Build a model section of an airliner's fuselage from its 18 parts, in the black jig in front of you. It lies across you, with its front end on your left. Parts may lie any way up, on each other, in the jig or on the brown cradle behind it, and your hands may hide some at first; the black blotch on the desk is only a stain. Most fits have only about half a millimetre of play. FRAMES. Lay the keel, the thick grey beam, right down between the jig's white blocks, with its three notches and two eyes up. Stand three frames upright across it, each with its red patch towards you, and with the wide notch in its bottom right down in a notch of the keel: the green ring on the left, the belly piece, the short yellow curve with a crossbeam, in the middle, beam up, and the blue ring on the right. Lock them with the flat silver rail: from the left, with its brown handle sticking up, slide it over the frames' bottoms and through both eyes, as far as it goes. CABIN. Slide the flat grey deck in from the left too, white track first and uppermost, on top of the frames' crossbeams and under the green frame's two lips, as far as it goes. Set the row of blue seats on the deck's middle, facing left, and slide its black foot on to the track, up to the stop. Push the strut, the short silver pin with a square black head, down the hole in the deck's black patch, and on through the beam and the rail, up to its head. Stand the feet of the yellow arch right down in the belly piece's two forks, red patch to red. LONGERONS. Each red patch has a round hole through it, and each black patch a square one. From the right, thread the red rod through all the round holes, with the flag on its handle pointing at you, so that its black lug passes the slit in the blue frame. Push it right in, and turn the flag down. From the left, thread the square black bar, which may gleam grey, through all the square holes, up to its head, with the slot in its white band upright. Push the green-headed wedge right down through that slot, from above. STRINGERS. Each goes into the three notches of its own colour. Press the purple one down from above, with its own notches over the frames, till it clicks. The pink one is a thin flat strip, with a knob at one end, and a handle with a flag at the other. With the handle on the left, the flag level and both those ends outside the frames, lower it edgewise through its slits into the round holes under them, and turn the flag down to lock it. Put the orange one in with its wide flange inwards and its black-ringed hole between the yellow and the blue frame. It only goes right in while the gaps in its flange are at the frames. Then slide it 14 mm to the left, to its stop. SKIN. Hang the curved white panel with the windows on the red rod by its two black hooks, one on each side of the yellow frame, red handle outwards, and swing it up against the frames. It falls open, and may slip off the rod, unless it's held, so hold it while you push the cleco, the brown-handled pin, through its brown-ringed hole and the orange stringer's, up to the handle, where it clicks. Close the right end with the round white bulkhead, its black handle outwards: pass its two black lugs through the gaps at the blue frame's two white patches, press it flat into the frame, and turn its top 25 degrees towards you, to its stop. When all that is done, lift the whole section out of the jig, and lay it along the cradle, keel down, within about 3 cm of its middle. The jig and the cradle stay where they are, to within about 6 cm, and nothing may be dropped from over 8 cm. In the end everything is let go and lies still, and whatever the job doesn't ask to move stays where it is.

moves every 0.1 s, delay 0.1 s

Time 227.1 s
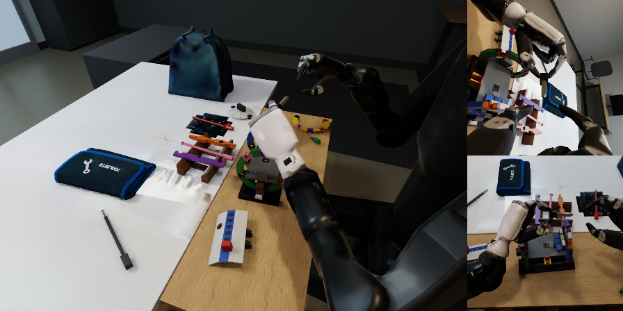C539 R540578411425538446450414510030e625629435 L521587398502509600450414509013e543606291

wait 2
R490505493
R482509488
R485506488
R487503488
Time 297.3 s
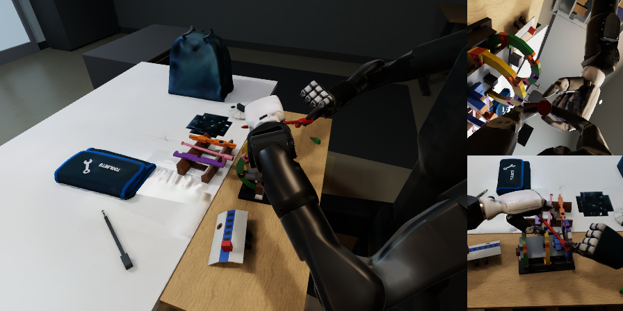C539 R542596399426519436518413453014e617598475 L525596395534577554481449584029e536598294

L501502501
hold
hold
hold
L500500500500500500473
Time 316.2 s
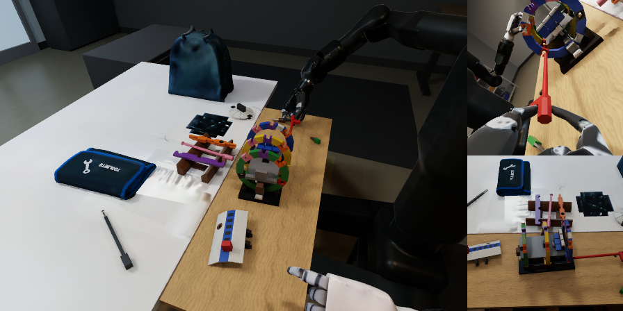C539 R546626450493519402435573520014e614560489 L521608304439549563429431485024e627624272

R500500495
R500501495e493494498
R500501494e492493498
R499500494
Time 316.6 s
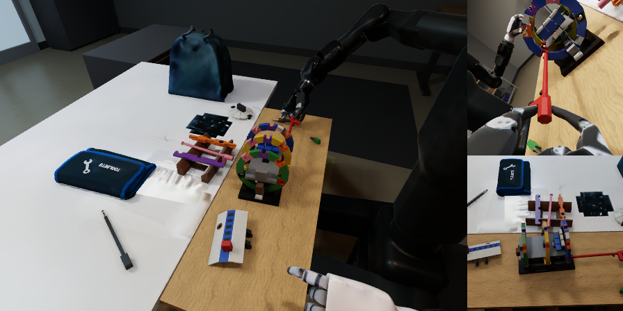C539 R546626450492519402435573520014e613560489 L521608304439549563429431485024e627624272

R499499494
R499499493
R499500492
R500500500500500500491
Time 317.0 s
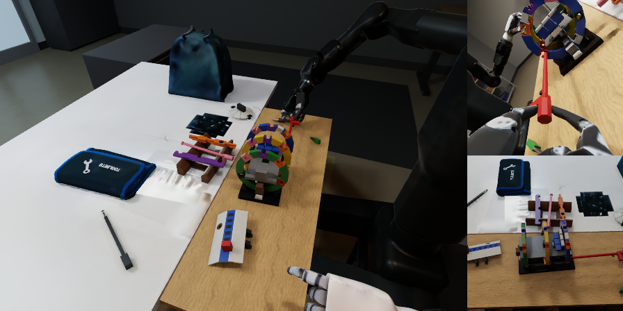C539 R546626449492520402435573521014e612558489 L521608304439549563429431485024e627624272

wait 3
R501501501
R503501504
R503501505
R503501505
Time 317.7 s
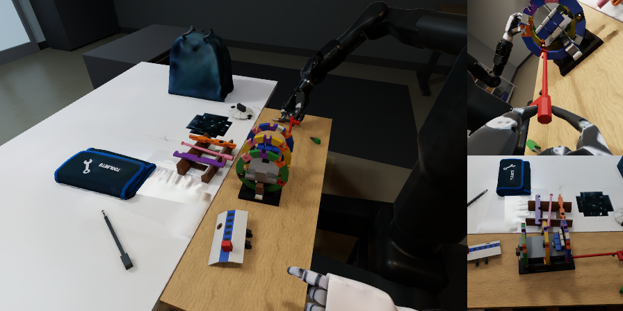C539 R546626450492520402435573520014e612558489 L521608304439549563429431485024e627624272

R502502504
R502502502
R502501501
R503502501
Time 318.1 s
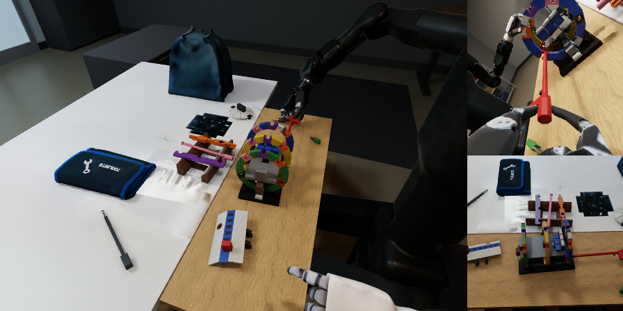C539 R546626450492520402434573520014e612558489 L521608304439549563429431485024e627624272

R503502501
R502501500e498497499
hold
hold
R498497500
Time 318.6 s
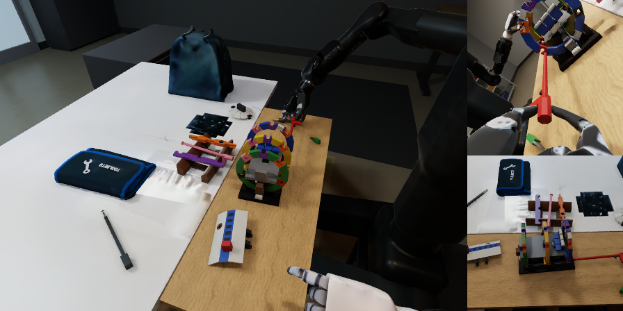C539 R547627451492520402435574520014e612558489 L521608304439549563429431485024e627624272

R498498500
hold
hold
hold
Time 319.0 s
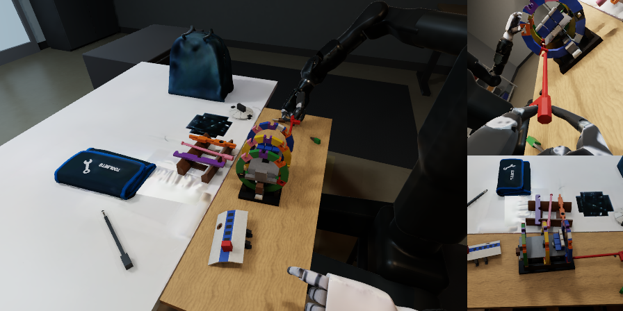C539 R547626451492520402435573520014e612558489 L521608304439549563429431485024e627624272

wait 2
R502498499
R504496497499499499491
R502497496
R499499497
R499500496
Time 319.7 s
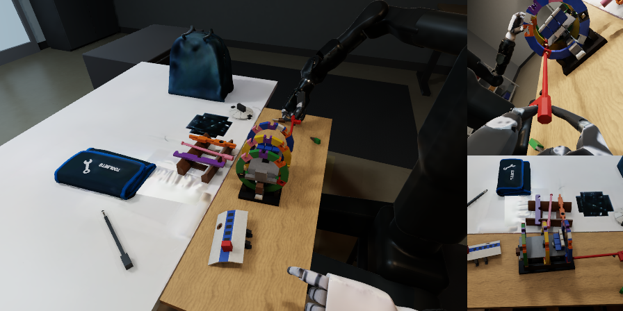C539 R547625449493519402435573519014e612557489 L521608304439549563429431485024e627624272

R499500495
R499500496
R499500496
R499501496e495495498
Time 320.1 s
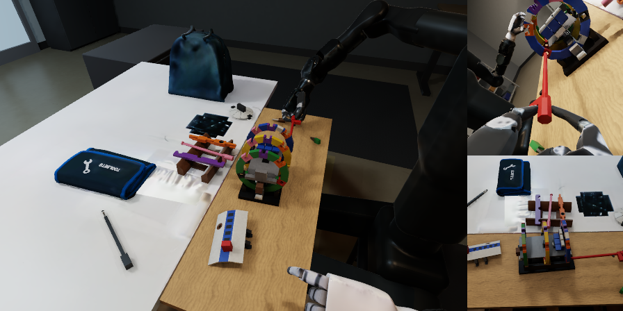C539 R547625448493519402435574519014e611557488 L521608304439549563429431485024e627624272

R499500495e494494498
R498499495
R498499495
R498500496
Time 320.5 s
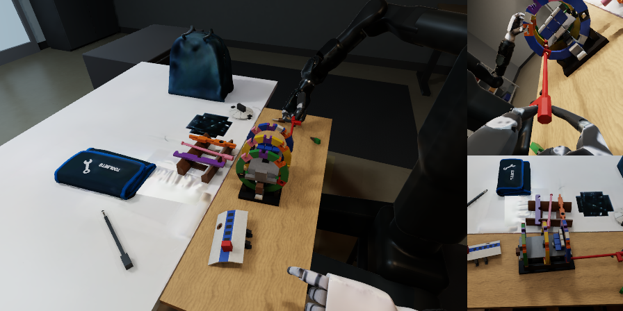C539 R547625448493519402436574519014e610556488 L521608304439549563429431485024e627624272

R498500496
R498500494
R498500493
R498500492
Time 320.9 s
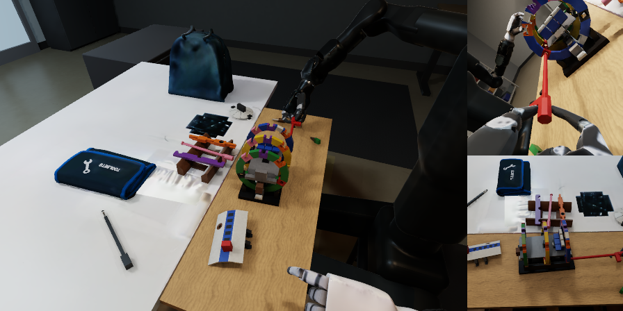C539 R546626446493519402436574519014e610556488 L521608304439549563429431485024e627624272

R498500492
R498501492
R497500492
R497500492
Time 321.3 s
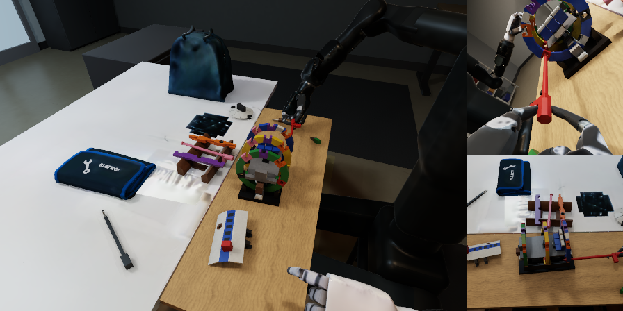C539 R546626444493519402436574519014e609556488 L521608304439549563429431485024e627624272

R497500492
R497499491
R497499491
R497499490
